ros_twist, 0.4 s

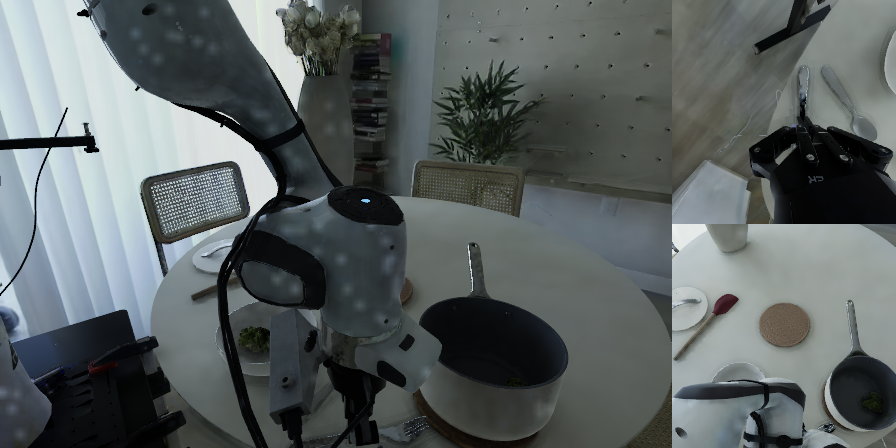R 404 -277 27, 5 11 -99, 45 89 12, 8. Camera 173 -576 487, 52 76 -39, 82 -57 -1

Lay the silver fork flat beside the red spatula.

twist: {linear: {x: 0.009, y: 0.011, z: 0.200}, angular: {x: 0.00, y: 0.00, z: 0.03}}
gripper: {position: 0.000}
